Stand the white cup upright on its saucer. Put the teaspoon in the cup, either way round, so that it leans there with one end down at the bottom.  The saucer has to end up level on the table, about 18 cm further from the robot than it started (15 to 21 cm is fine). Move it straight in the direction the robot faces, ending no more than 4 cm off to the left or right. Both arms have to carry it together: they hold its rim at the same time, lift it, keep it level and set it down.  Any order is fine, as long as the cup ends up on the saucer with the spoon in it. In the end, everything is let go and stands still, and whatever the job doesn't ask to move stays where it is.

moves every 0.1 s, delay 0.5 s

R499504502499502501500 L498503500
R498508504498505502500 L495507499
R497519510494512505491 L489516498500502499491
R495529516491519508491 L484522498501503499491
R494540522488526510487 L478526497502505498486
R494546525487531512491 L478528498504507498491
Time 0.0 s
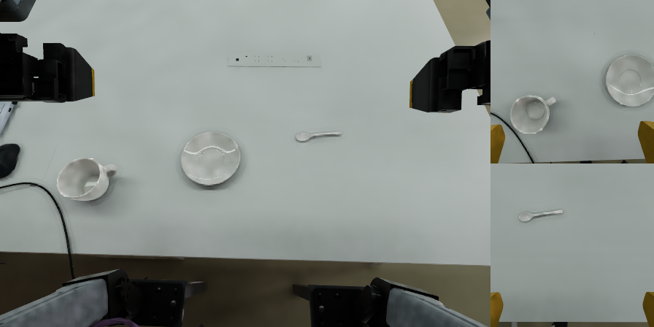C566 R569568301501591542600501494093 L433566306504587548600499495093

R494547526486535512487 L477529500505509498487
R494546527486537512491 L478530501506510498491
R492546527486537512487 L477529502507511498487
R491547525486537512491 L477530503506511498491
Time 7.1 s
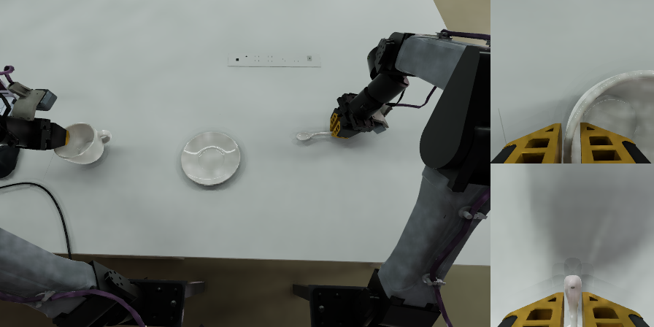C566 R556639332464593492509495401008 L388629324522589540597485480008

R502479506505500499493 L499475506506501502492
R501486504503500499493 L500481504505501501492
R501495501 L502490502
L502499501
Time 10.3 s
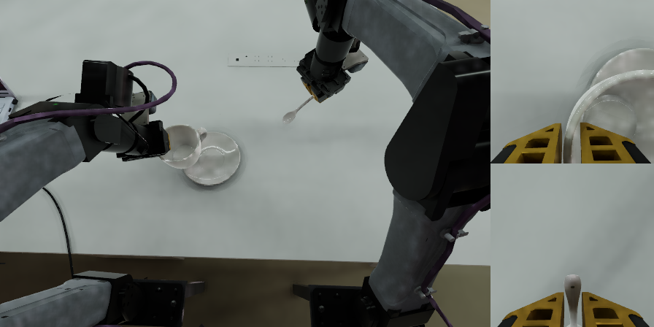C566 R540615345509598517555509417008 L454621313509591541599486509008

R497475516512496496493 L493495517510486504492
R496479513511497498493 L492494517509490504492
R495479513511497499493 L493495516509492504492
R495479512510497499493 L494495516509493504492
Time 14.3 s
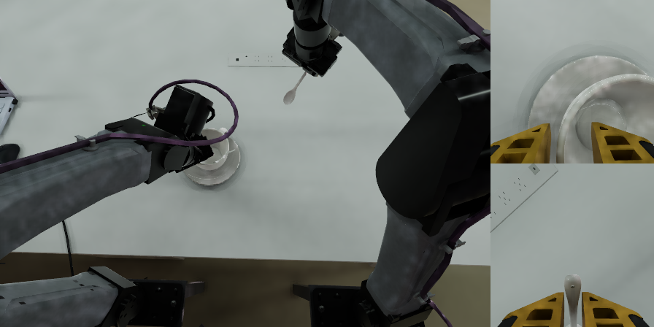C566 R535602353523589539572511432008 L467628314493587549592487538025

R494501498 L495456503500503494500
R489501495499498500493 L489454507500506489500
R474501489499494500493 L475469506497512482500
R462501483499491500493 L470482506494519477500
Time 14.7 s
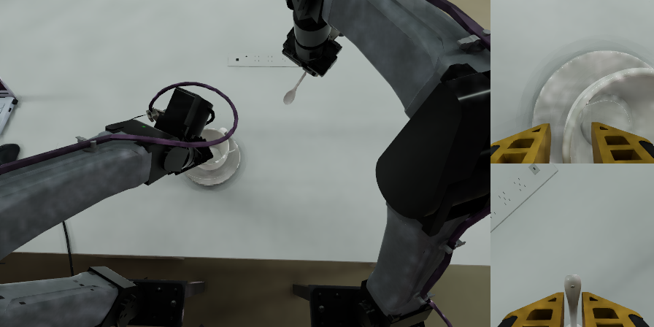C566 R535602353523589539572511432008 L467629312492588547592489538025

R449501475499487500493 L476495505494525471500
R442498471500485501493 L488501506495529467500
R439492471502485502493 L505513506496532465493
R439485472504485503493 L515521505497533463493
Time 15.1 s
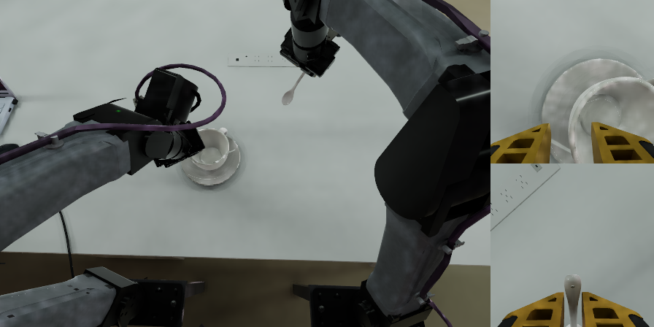C566 R533602352523589540573511433008 L463621314498589546591483537025

R439481473505486504493 L519523504499530464492
R440481473505486504493 L518520505501527466495
R445481477505487504493 L517512505503520474500
R449481481505489504493 L515507504505514481500
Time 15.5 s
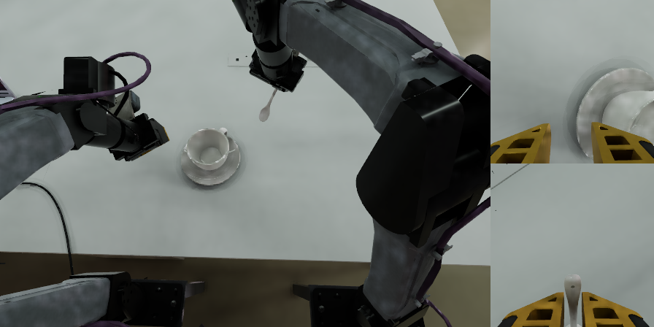C566 R516606345518591538583506445008 L449623316525590536588464530023

R463482489504493504493 L513499502505508487500
R475488494503496503493 L509496504504504491500
R489496499 L506495504502502493500
R497500501 L504495504502501495500
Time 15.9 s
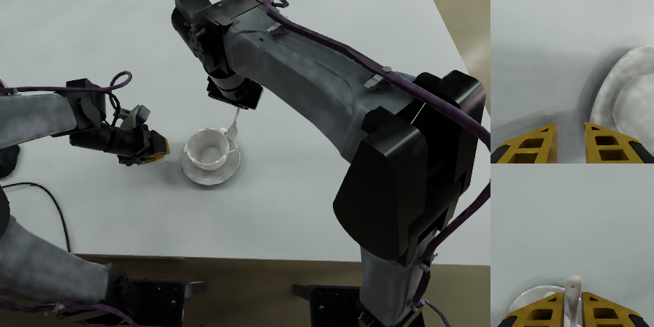C566 R495607335511591541592506462008 L450636316558579518578439513014

R500499503 L504495504501501495500
R500496504 L503494504501500495500
R500496504 L503494504501500495500
R500496504 L503494504501500495500
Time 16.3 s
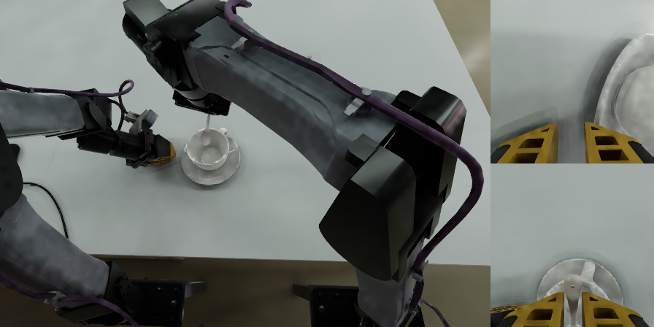C566 R481602330502589546596511473008 L452639316567573514573432505014

R500497503 L502495503501500496500
R501498502 L501495503
L500496502
L500498500
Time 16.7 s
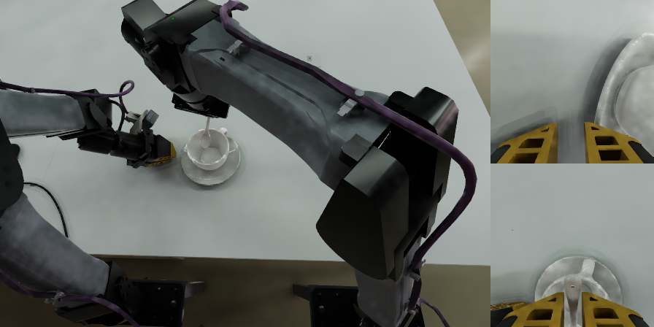C566 R481603329503589544596510473008 L453639316568572514573431504014

hold
L501500497
L501501497
L501501498
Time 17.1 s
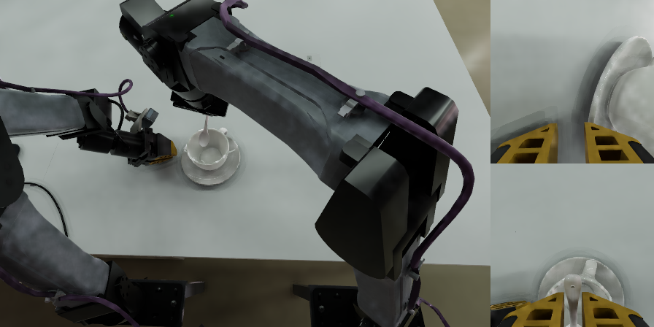C566 R480602329503589545596511473008 L453638317570570515570429503014

hold
hold
hold
hold
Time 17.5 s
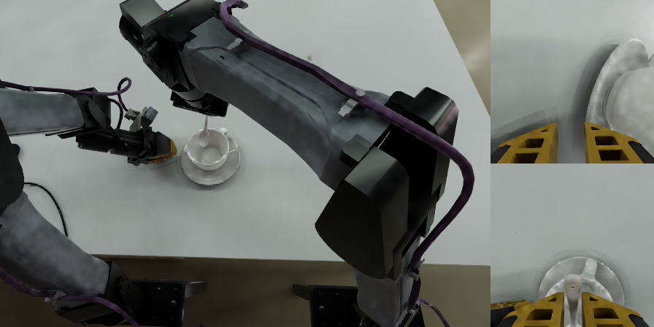C566 R481602329503589545595511472008 L453637318571569516570428503014

hold
R500504500
R499508499
R499520499
R499531498
R499539498
R497537501
R494528504503500503493
R493522505504500504493
R493515504504499504493
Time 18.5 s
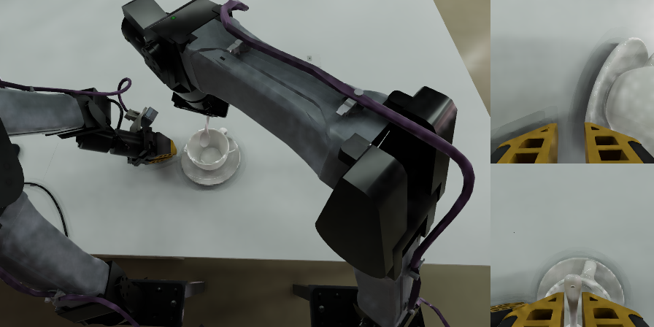C566 R481605329504590544595510472008 L453637317571569515570428503014

R495514502503499503493
R496509501
R496505501
R497504501
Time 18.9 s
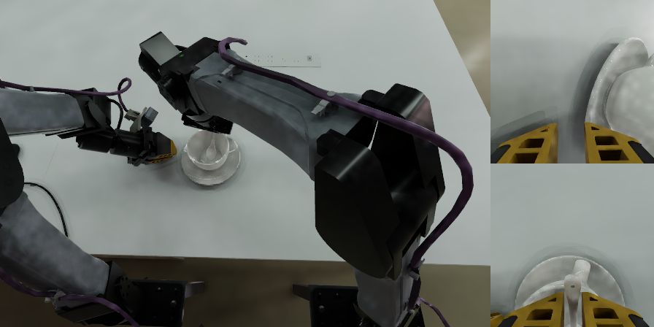C566 R482616328505590542596507472008 L453637317571569515570428503014

R498504499
R499503499
hold
R498498500501500500515
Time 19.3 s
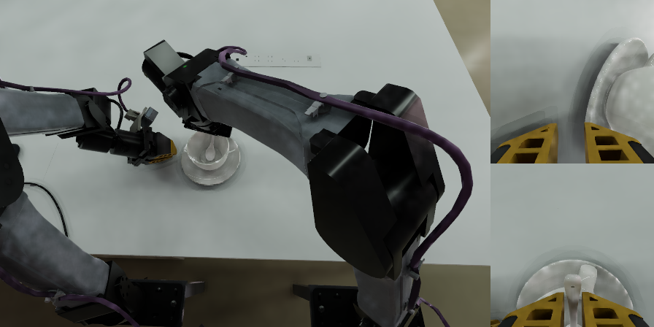C566 R481619329504590544595510472008 L453637317571569515570428503014

R498497499500500500515
R499497499500500500512
R500497500
R501497500
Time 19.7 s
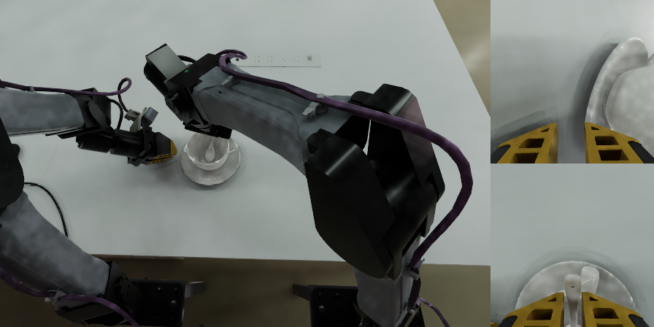C566 R481621329503589545595510472008 L453637317571569515570428503014

R500497500
R500493499
R500489498
R501479495
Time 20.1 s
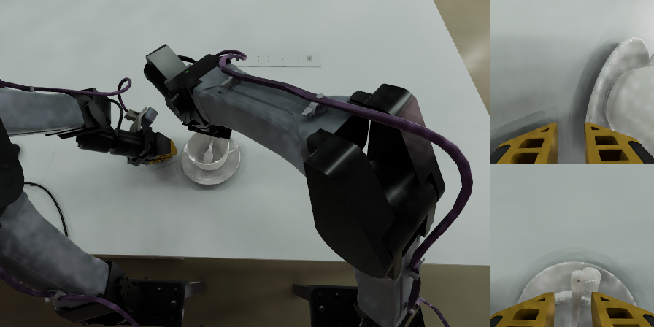C566 R481621329503589545595511472021 L453638317570569515570428503014

R503469493500500502500
R514471490498497509500
R525474487496494516500
R538488484493489526500
R544500489492486534500
R530518492492482540500
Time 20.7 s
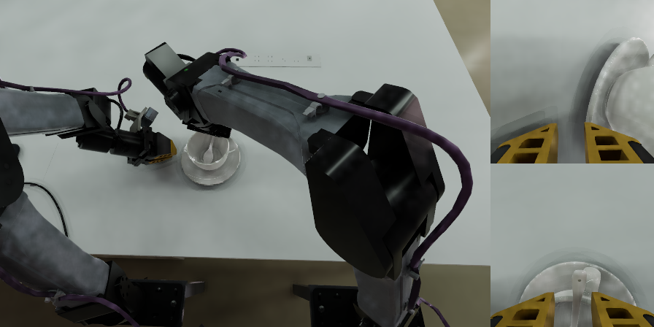C566 R481619329503589545595511472021 L453638317570569515570428503014

R510527493494478544500
R486532494496476545494
R474533494499476544494
R469526498502479536495
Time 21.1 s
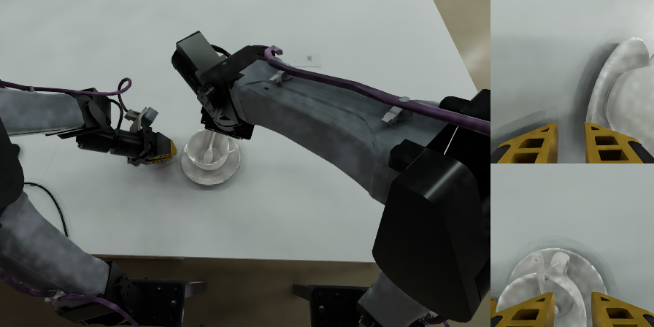C566 R493616324492592539594520472021 L453638317570569515570428503014

R471524499503483528500
R477511500504488519500
R482502502505491514500
R487497501505493511500
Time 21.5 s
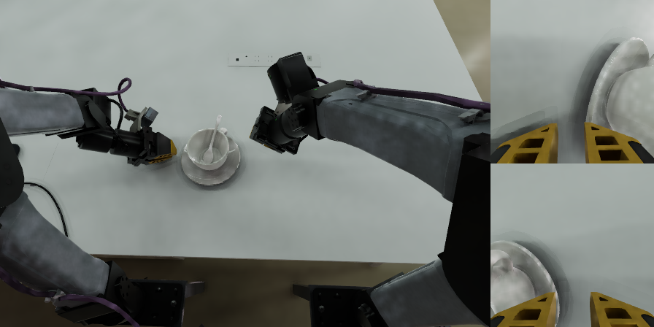C566 R507629321459587527584547474017 L453638317570569515570428503014

R491499498503494508500
R493501495501494507500
R494502494500495506500
R495503494499495506500
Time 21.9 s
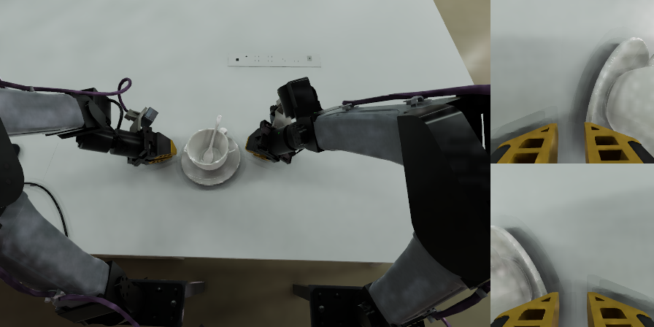C566 R501638321439577520575564482015 L453638317570569515570428503014

R495503494499495505500
R496503494499496504500
R497500496499497503500
R498498498500498503500
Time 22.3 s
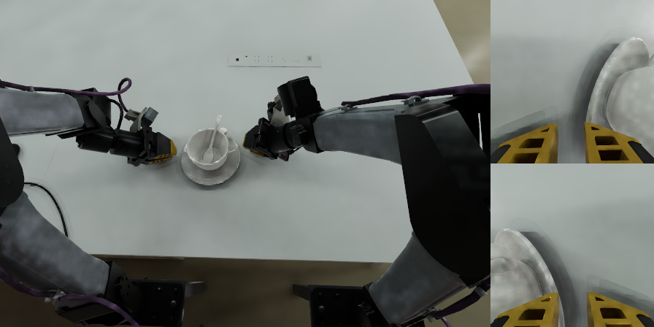C566 R500637322436574522573567486015 L453638317570569515570428503014

hold
hold
hold
hold
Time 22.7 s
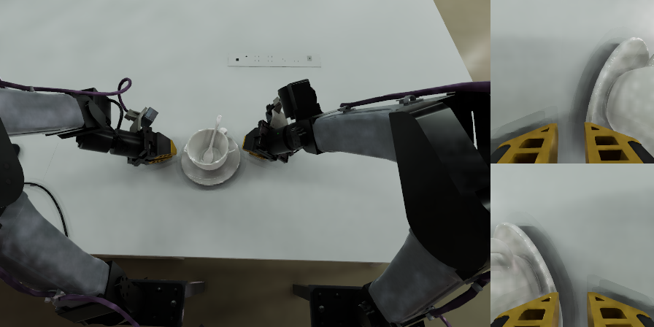C566 R499638321433572519571569487015 L453638317570569515570428503014

hold
hold
hold
R500501499500500499511 L500500499500500500511
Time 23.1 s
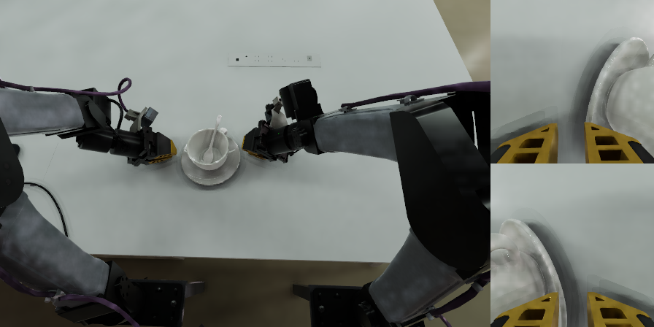C566 R498637321431570519569571489015 L453638317570569515570428503014

R499501499500500499511 L501500499500501500511
R496501497500499499507 L505500499500502500507
R492501494500498499500 L509500498499503500500
R489501492500497499500 L512500498499504500500
R486501490500496499500 L515500497500506500500
R485500490500496499500 L515500497500505500500
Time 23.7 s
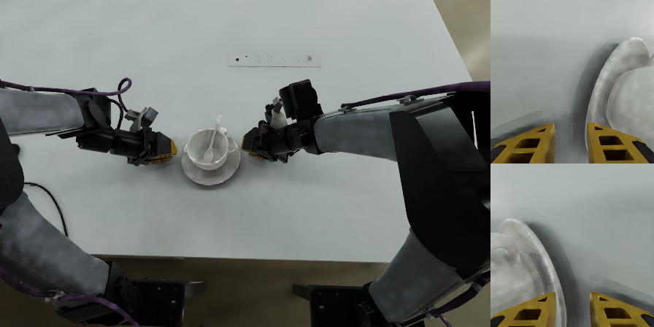C566 R498637320431570519570571489022 L453638317570569515570428503021

R486500491500496499500 L513499497500505500500
R489501493500497499500 L510500498500504500500
R492502495 L508501498500503500500
R494503497 L505502499
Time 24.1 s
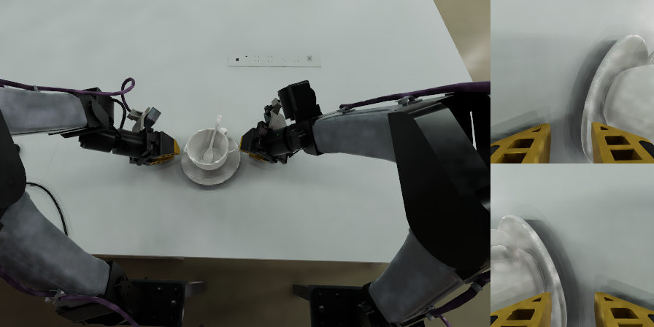C566 R497638319431570517570571489025 L455638317571569513570428502025

R495504498 L504503499
R496504499501499499493 L503503499500501500493
R497504499501500499493 L503503500500501500493
R497502499501500499494 L502502501501501501494
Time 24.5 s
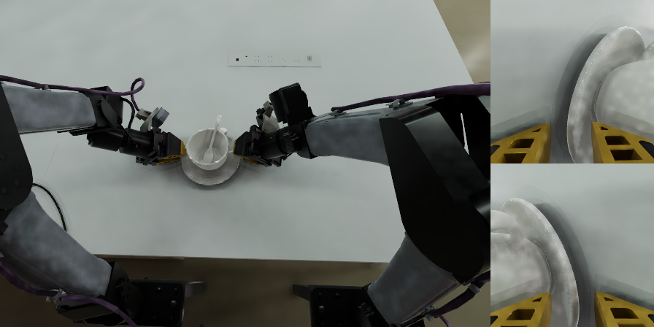C566 R494638317431570515570571492025 L459638316571569510570428499025

R497501499 L502501502
R497500500 L501501502
R497500500 L501500502
R497500500
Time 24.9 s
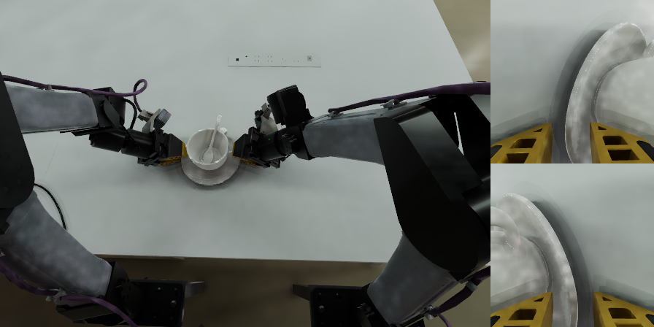C566 R493639316431571514570571492021 L460638316572569509570428499021

R497500500
hold
R501501502
R502500502
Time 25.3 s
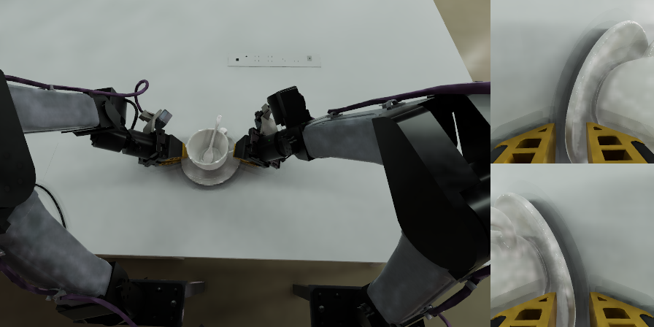C566 R493639316430571514570571492018 L460639315571570509570429498017

R501500502
hold
hold
hold
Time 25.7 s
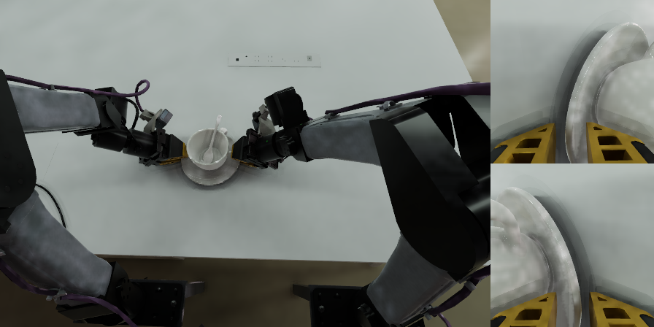C566 R492639316430571513570571494018 L460639316571570509570429497017

hold
R500499501500500501493 L500499500500500499493
R500499501500500501493 L500500500500500499493
R500499501500500501491 L500499500500500499491
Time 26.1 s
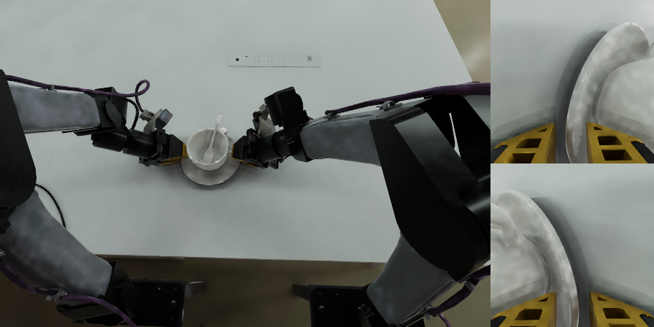C566 R492639316431571514571570494018 L460639316571570509570429497017

R500499500500500501492 L500499500500500500492
R500500500500500500493 L500500500500500500493
R500500500500500500495 L500500500499500500495
R500500500500500500495 L500500500499500500495
R500498500 L500498500
